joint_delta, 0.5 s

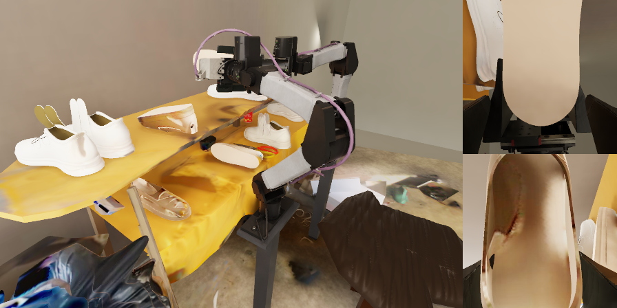R joints 68 94 84 7 55 98, 296 99 457, 98 22 -3, -5 8 -100, 69. L joints -21 47 57 -13 13 -85, 259 136 462, 83 -55 -5, 0 -9 100, 87. Camera -270 870 615, 53 -71 -47, -80 -60 0

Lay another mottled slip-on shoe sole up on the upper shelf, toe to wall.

R497498498502500499459 L519598527570498496501
